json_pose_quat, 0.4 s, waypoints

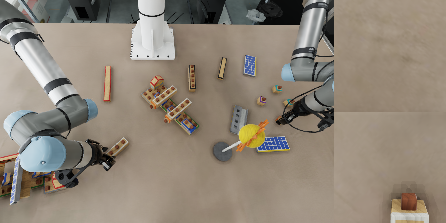R 671 -191 41, -18 19 -97, -72 -69 0, 50. L 543 628 18, 0 0 -100, 56 -83 0, 50. Camera 800 5 697, -43 7 -90, 6 100 5
{"right": {"position": [0.671, -0.191, 0.041], "rotation": [0.052, -0.911, 0.390, 0.121], "gripper": 0.050}, "left": {"position": [0.543, 0.628, 0.018], "rotation": [0.000, 0.956, 0.294, 0.000], "gripper": 0.050}}

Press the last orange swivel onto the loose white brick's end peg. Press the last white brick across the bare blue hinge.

{"right": {"position": [0.667, -0.188, 0.028], "rotation": [0.052, -0.912, 0.389, 0.121]}, "left": {"position": [0.543, 0.628, 0.015]}}
